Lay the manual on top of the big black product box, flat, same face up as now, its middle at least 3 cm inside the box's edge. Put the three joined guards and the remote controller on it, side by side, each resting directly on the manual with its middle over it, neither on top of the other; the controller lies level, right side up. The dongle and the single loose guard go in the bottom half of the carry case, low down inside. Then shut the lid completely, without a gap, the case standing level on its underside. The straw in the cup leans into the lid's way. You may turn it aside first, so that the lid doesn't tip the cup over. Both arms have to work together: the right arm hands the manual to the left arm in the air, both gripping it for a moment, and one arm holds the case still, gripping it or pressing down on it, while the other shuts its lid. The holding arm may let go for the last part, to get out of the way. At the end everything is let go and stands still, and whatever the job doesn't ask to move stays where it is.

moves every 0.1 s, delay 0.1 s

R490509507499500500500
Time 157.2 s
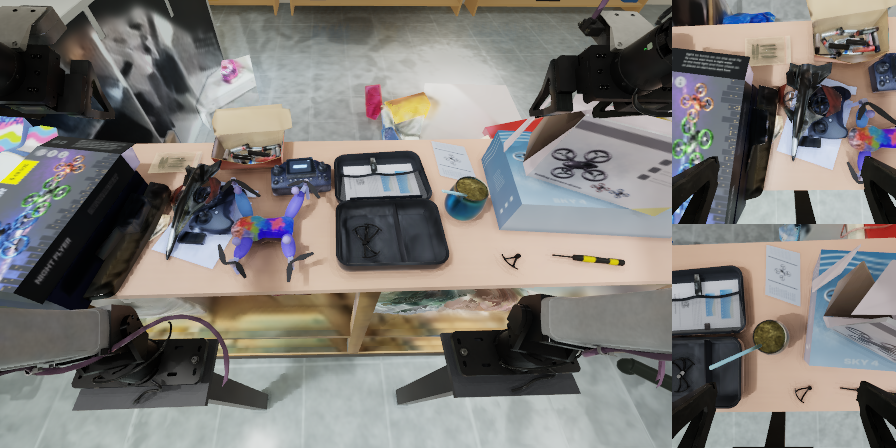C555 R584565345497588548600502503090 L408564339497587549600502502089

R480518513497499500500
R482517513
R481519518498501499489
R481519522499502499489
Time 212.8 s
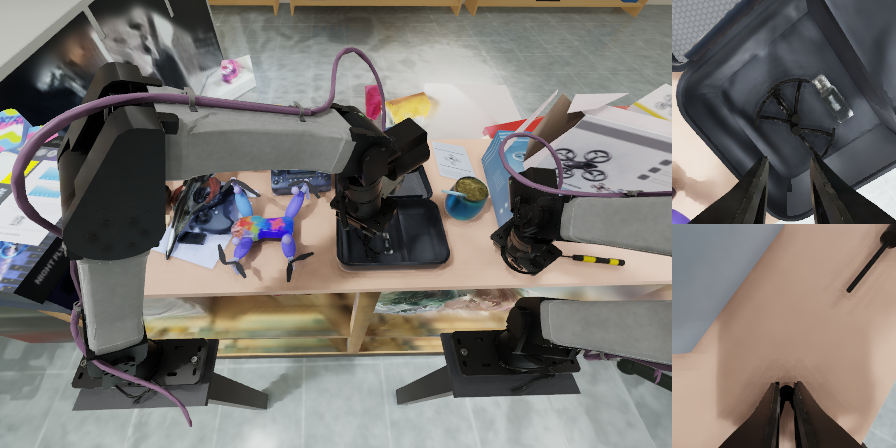C555 R598638325542588525555498416008 L515621330512598519583501444025

L507526503500495498500
L506525503500494498500
L505520502500495498500
L503518501501495499500
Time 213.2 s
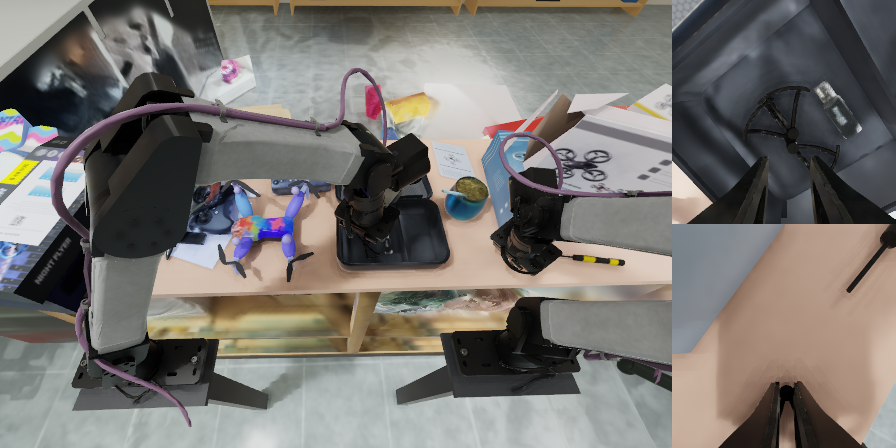C555 R598638325542588525555498416008 L517629331511598518584501446025

L502515500501496499500
L501515500500496499500
L500514500500497499500
L499515501500497499500
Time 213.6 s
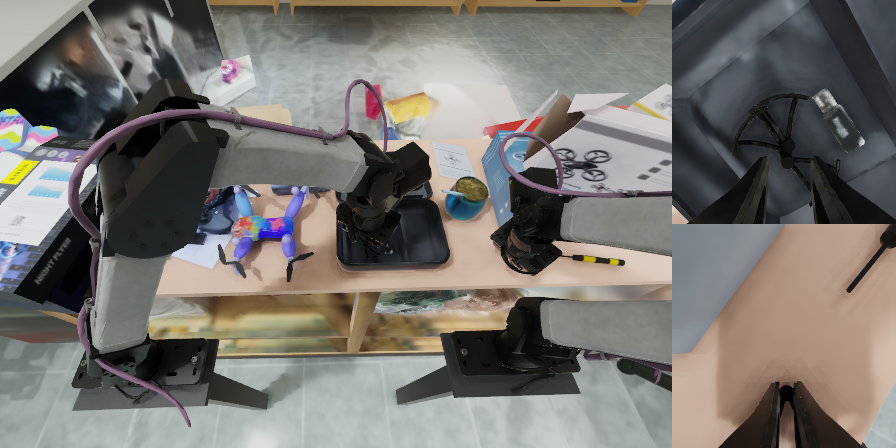C555 R598638325542588525555498416008 L518632331511598519585501447025

L498515500
L498515500
L498512500
L498508500
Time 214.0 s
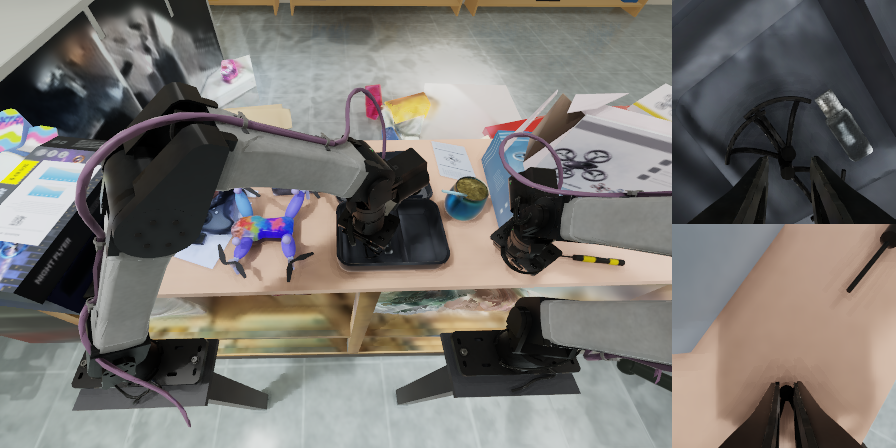C555 R598638325542588525555498416008 L518635331511597519585501448025

L498506500
L497506500
L497506500
L497505500
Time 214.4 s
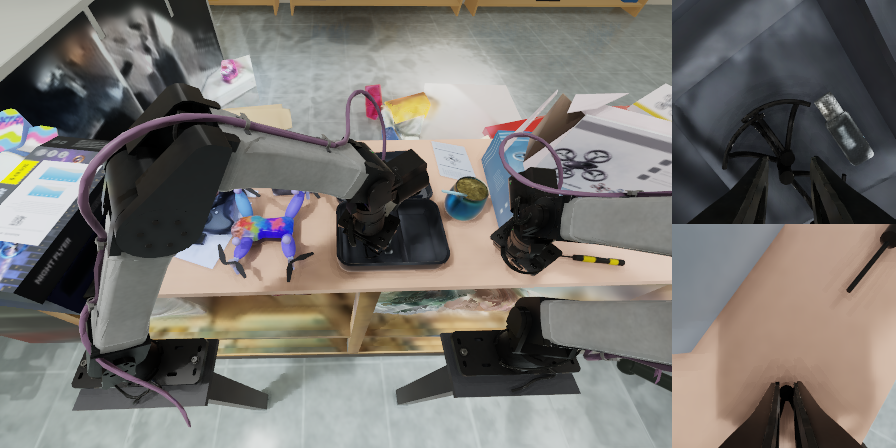C555 R598638325542588525555498416008 L519635331511597520585501448025

L497504500
L499502500
L500501500500499500481
L500499501500500500481
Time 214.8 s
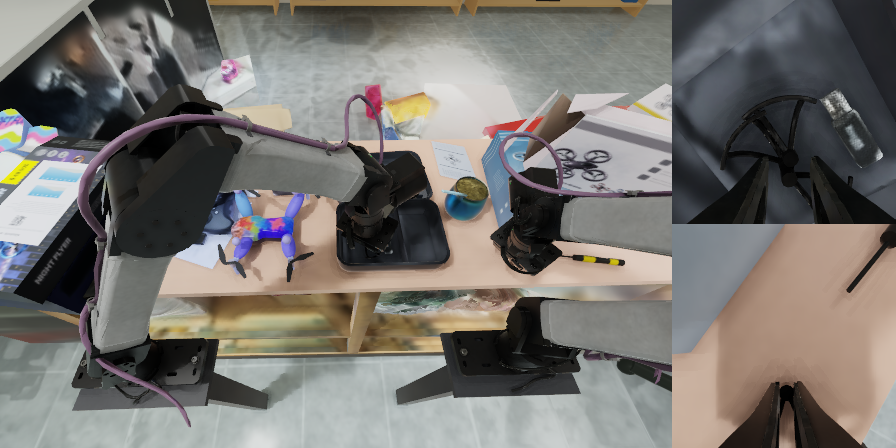C555 R598638325542588525555498416008 L518637331511597519586500449021

L500499501500500500491
hold
hold
hold
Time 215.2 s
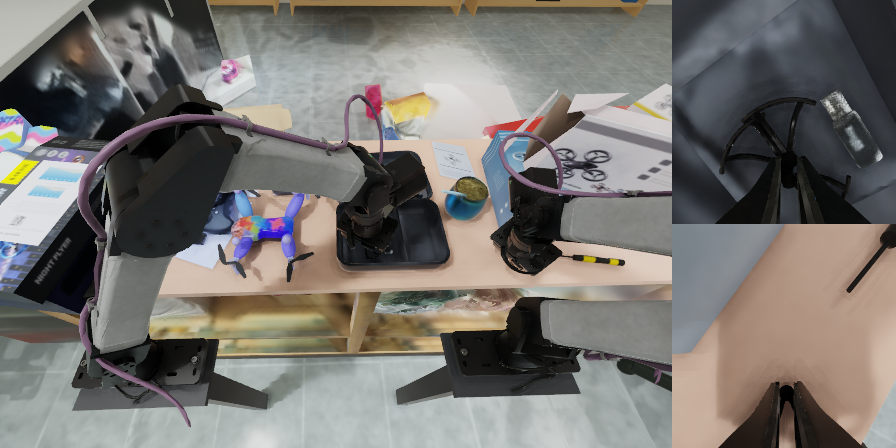C555 R598638325542588525555498416008 L518637331511597520586500449009

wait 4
L500487500
L500474500
L498460500
L496450500
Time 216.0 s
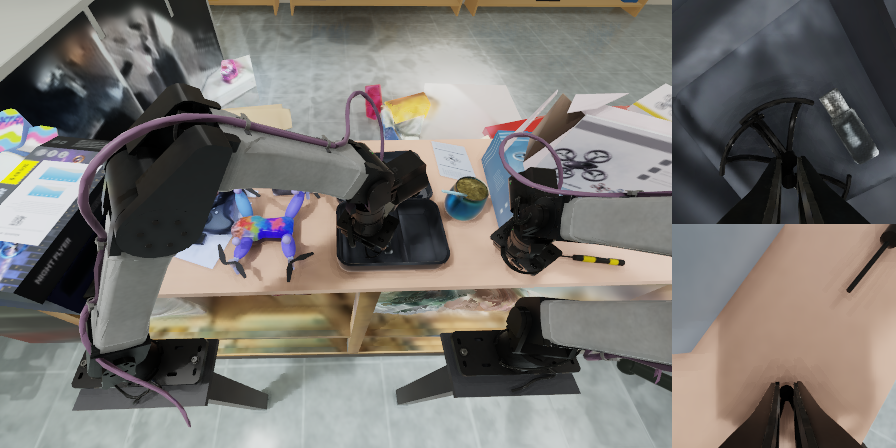C555 R598638325542588525555498416008 L518635331510598519586501449009

L494449499500499499500
L485446500501497498500
L476447501501494498500
L467449502500492499500
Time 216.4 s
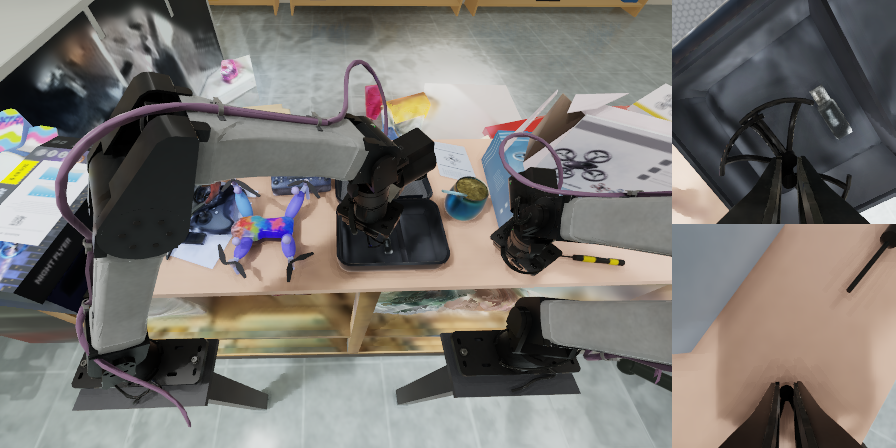C555 R598638325542588525555498416008 L517623331510598519587501450009

L472461503500492499500
R500488496 L464458502500491500500
R501476493 L457453502500489501500
R501459489 L443448502500487500500
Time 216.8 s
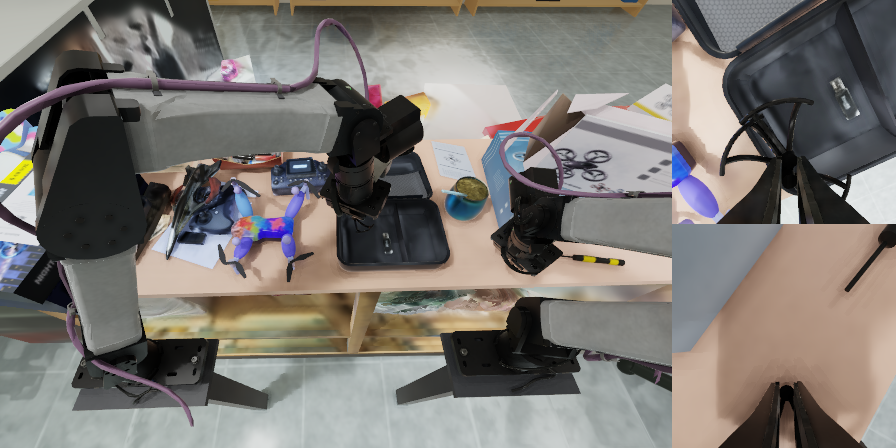C555 R598637325542587525555498416008 L509612332509598520590500456009

R501448487 L434446504501485500500
R495454484497498501500 L435459502500486500500
R489465481494496501500 L440474500499488501500
R485476479492495501500 L446487498498490502500
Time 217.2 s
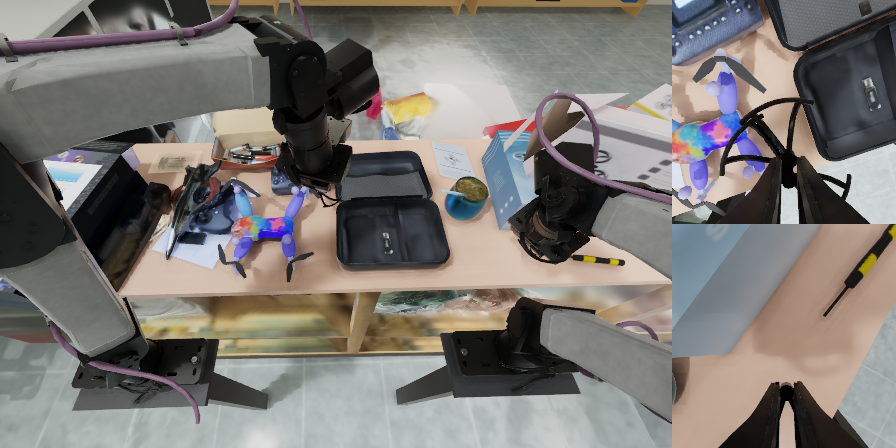C555 R599621325543585531554503416008 L492597335508597523595499470009

R487485483492496501500 L462493496498494502500
R481488490495494501500 L463491497500494501500
R475491495497491500500 L461489498501494500500
R468491499499488500500 L452489500501493499500
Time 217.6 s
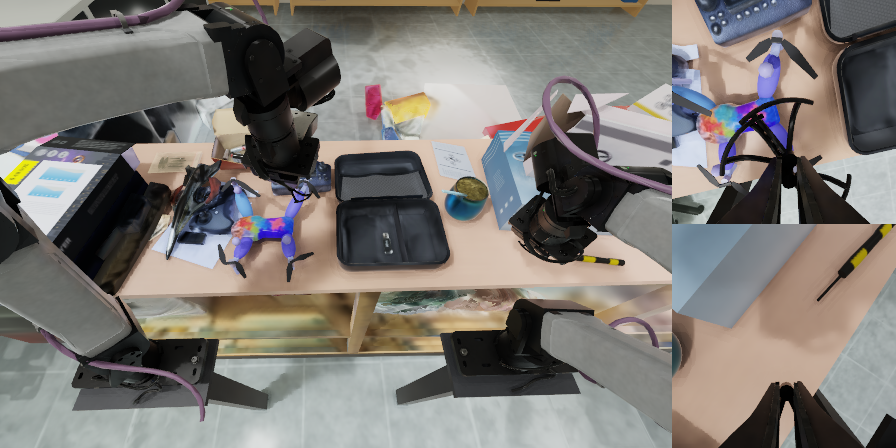C555 R593617321539587529562499421008 L480596335504598521598501479009

R478491500500493499500 L462488500501495499500
R479490501501494499500 L464490499501496499500
R477490502501493499500 L463491498500496499500
R470490504502489499500 L456493497499495500500
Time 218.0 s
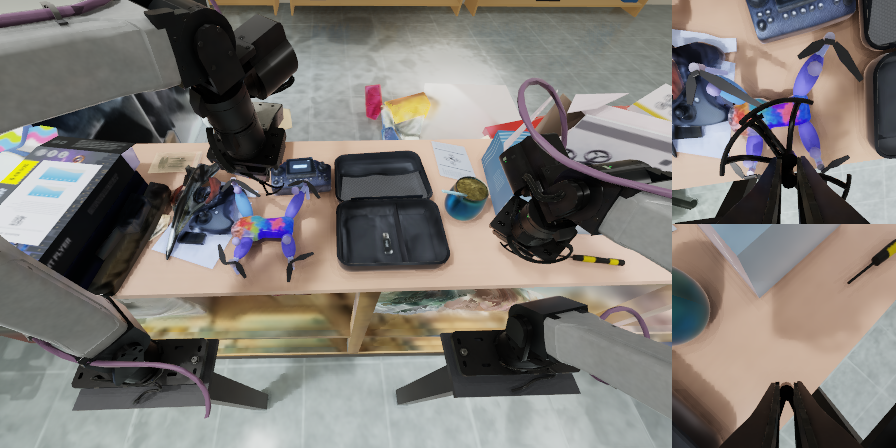C555 R584616321534588533572499431008 L468594337502597522599501487009

R479491503502493499500 L465492497500496499500
R479492503501494498500 L467492496500497498500
R476491504501493498500 L465493496499497498500
R468490506502489498500 L458493497499496498500
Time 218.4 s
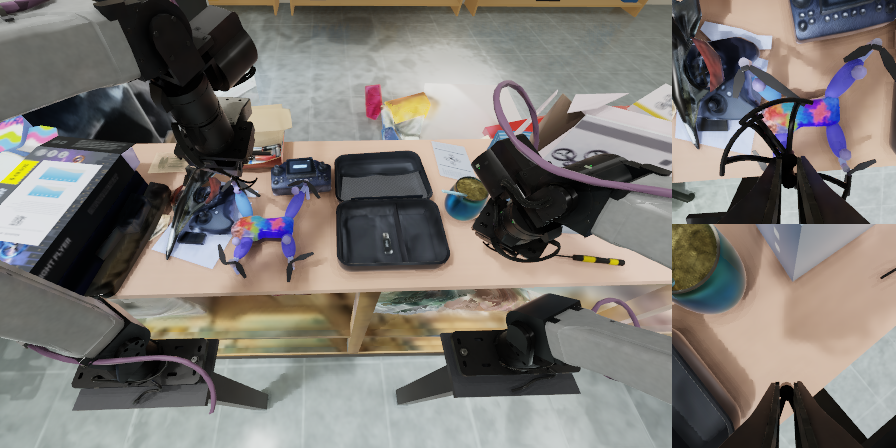C555 R574615322529588537581499441008 L455593338500597523600502495009

R478491505502494499500 L468493496
R479492505503494499500 L470494494500497499500
R476492507503492499500 L468495494499495498500
R467491508503488500500 L459495495499492498500
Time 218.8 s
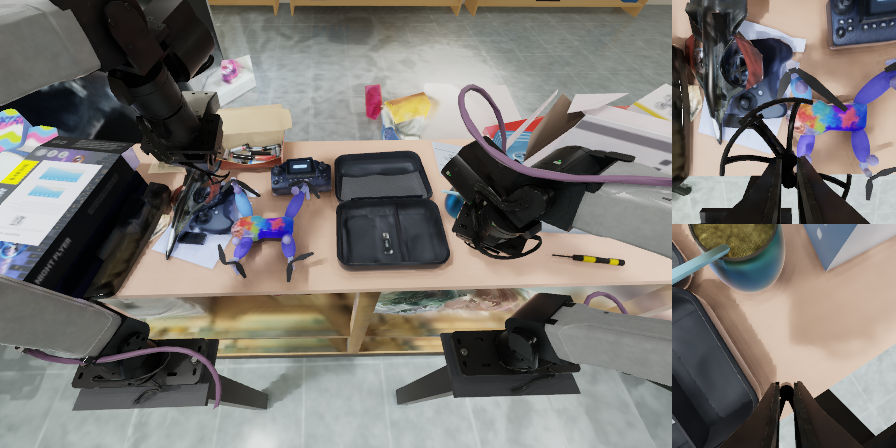C555 R567614322526588539587497450008 L445591340498597523600502501009

R475491509503492500500 L468495495500494498500
R474492511504492501500 L471495494500495498500
R471493512504491501500 L469496495500494498500
R464494513503487501500 L461496496500491498500
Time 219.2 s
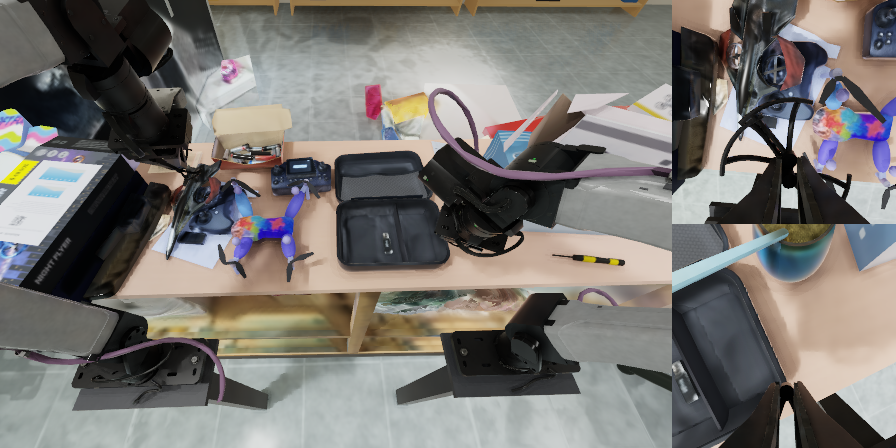C555 R557614324520589542593496463008 L432590340495597522599502513009

R472494511503490501500 L470496496500494498500
R471494513503489501500 L473495496501494498500
R468496513503487501500 L471494497501494498500
R461498514502484501500 L462494499501491498500
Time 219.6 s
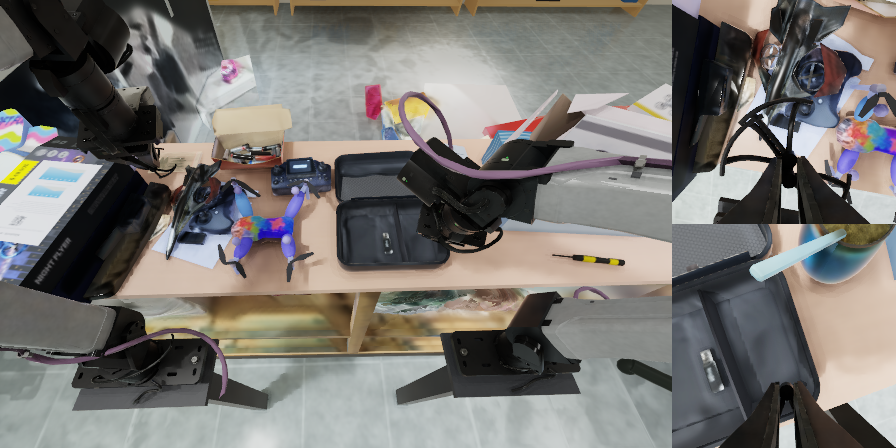C555 R550614326516588544596497471008 L421590341493598520597502523009

R468497512502487501500 L471493499502493498500
R467497512502487502500 L473493502502494498500
R464497513502486502500 L471494503502494498500
R458498514502483502500 L463494505502491498500
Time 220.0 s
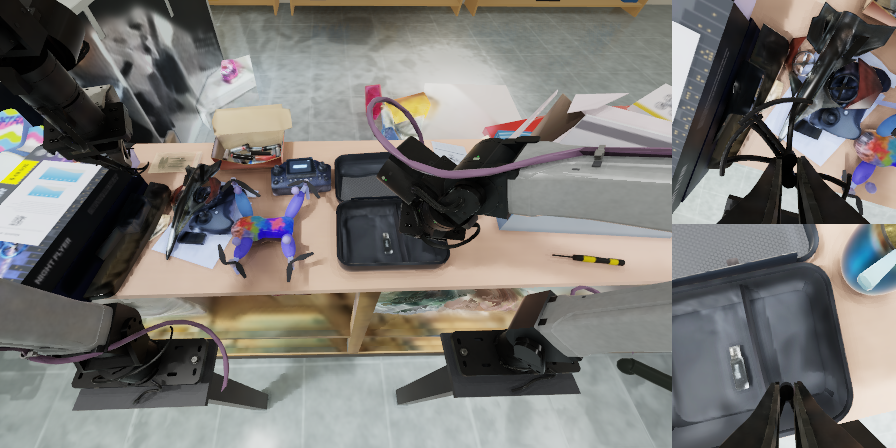C555 R540615329511588546599496485008 L408590340491598520594502535009

R466497511501486502500 L472495503501493499500
R465497511501486503500 L473494504502494499500
R463498511501485503500 L470494505502493498500
R457500513501483502500 L461493505502490498500
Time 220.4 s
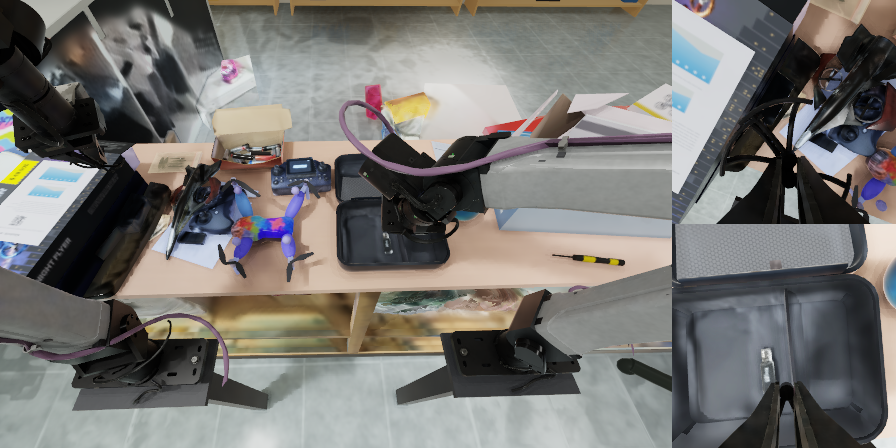C555 R532617332504588547600496498008 L397589341489598518589502545009

R464499510501486502500 L471495504502493499500
R468502509502487503500 L473495503502494499500
R472506508502488503500 L470494504502493499500
R471512508501488503500 L461493506502490499500
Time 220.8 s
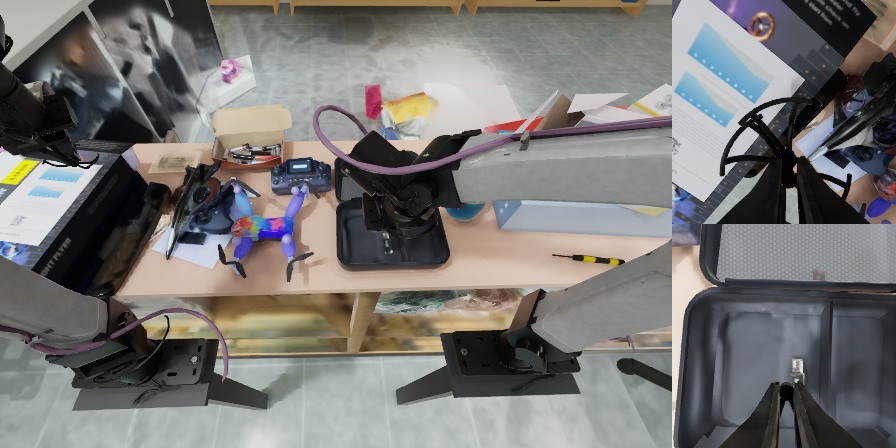C555 R523618335498588547599496511008 L385589342487598517583502555009

R476511506501490502500 L470495504502492499500
R481516503501493502500 L473502502502493498500
R486520502501495502500 L472505502502492499500
R490526500500497502500 L468506504502491499500
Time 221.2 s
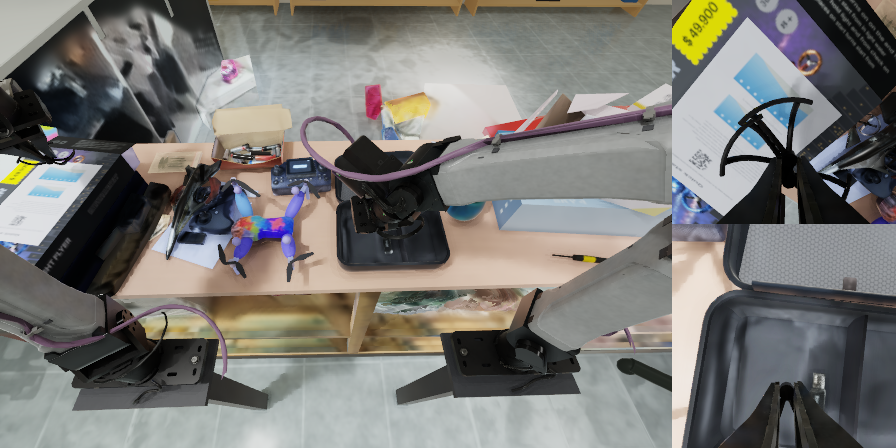C555 R518623337494588548598497518008 L374590343485598515577502564009

R493527498 L477512506503494500500
R493522499 L489515506504498500500
R492517500501498502500 L497516505504500501500
R493514500501498502500 L499515503503500500500
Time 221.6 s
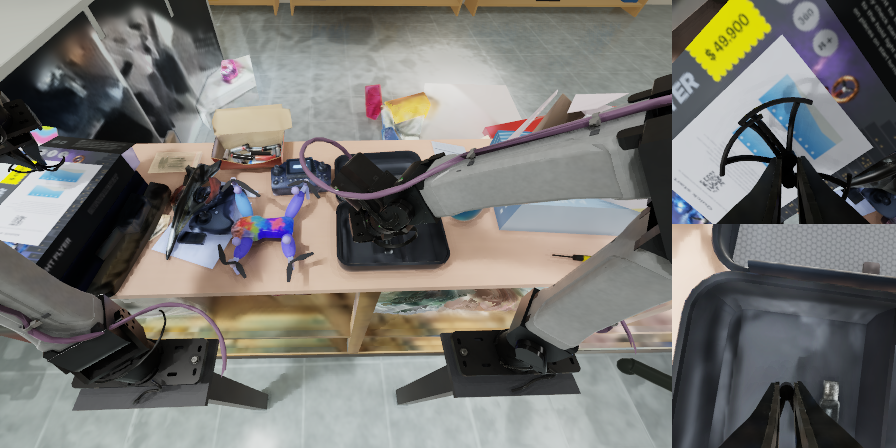C555 R518630336494588547598497518008 L368595343485598513573502568009

R494513499 L498510504504500501500
R495510498 L498505505505500501500
R495509498 L498505504504500501500
R496510498 L499504503504500501500
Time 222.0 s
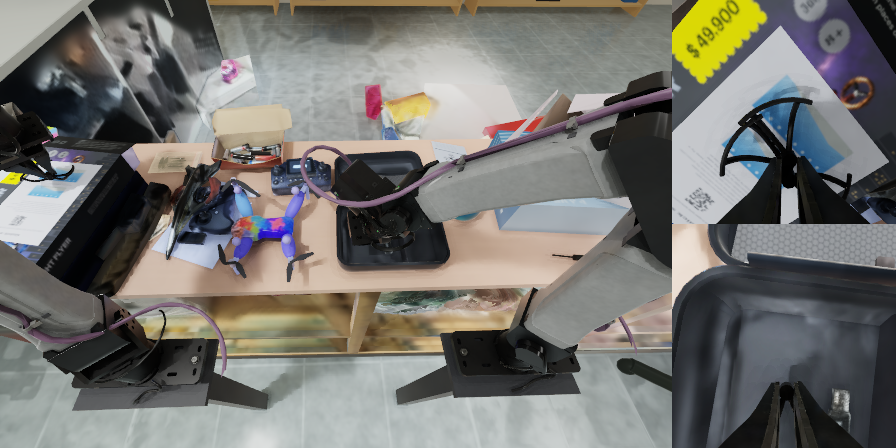C555 R517633337493588548598498519008 L367600344485598513573502568009

R497511497 L499504502504500501500
R497512497 L500505501503500500500
R497511497 L500503502504500500500
R497508497 L500501502504500500500
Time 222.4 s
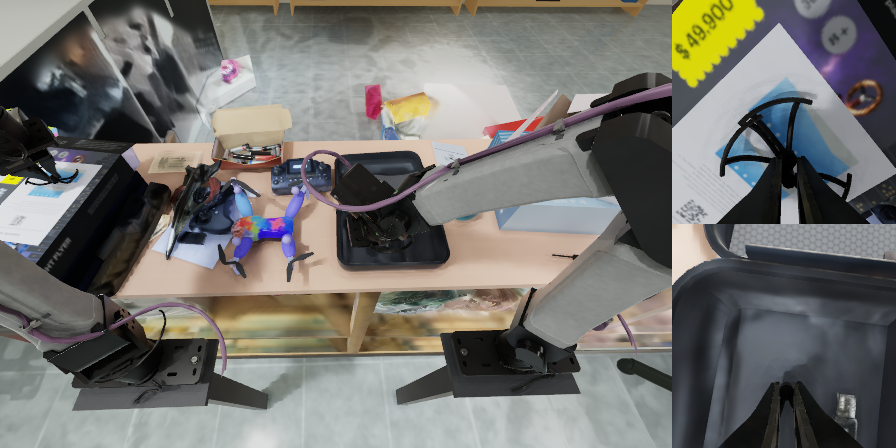C555 R517635337493588548598498519008 L367602344485598513573502568009

R497506497 L500500501503500500500
R497504497 L500499501503500500500
R498504497 L501499501503500500500
R498505496 L501499501503500500500
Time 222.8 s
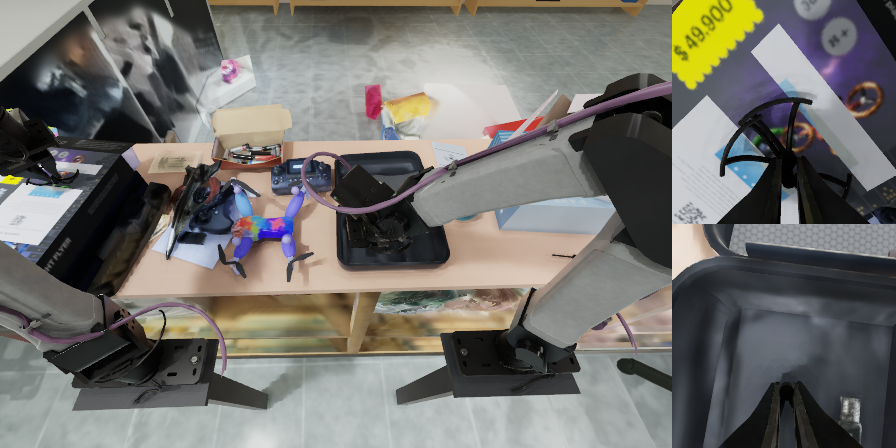C555 R517636337492587548598498519008 L367602344485598514573502568009

R498505496 L501499501503500500500
R498504497
R499503498
hold
